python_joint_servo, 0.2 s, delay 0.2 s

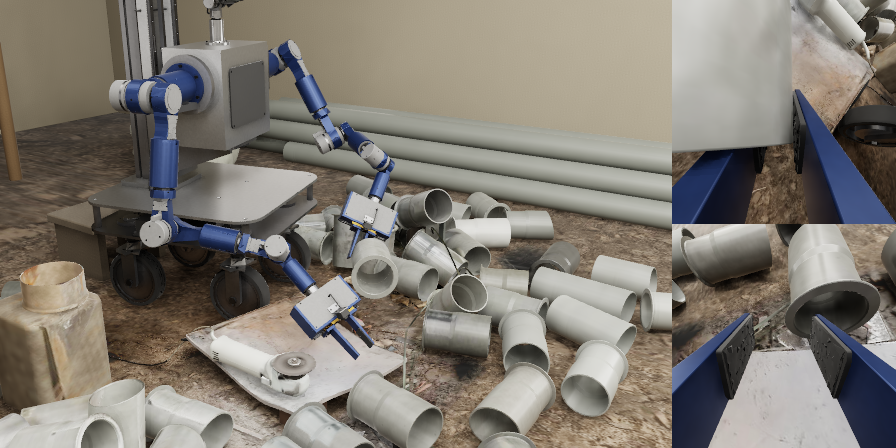R joints -90 78 79 -84 -25 36 64, 561 -380 137, 78 -22 -58, -42 -88 -23, 43. L joints -120 -91 146 -65 -64 56 26, 419 -23 213, -9 -72 -69, -85 -30 43, 14. Camera 999 -1733 967, -33 88 -34, 94 35 0
right.servo_j([-1.572, 1.358, 1.374, -1.460, -0.441, 0.631, 1.115])
right.gripper.move(0.043)
left.servo_j([-2.089, -1.590, 2.556, -1.136, -1.113, 0.980, 0.448])
left.gripper.move(0.014)

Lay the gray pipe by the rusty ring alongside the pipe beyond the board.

left.servo_j([-2.177, -1.605, 2.636, -1.167, -1.090, 1.105, 0.579])
left.gripper.move(0.000)
